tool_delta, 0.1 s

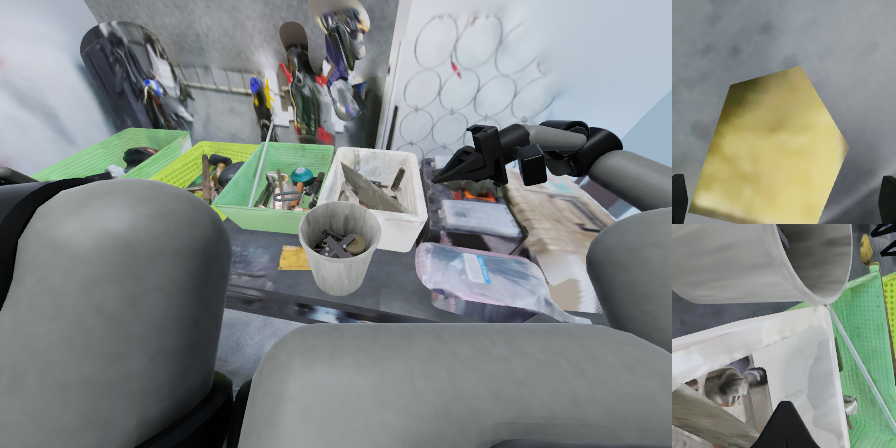R 186 221 328, -87 47 -14, -49 -83 27, 0. L -548 381 353, 25 94 24, 67 1 -75, 74. Base. Camera 424, 0 72 70, 100 0 0

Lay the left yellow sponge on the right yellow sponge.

R500500500500500500500 L503503521498500501501 B500500500
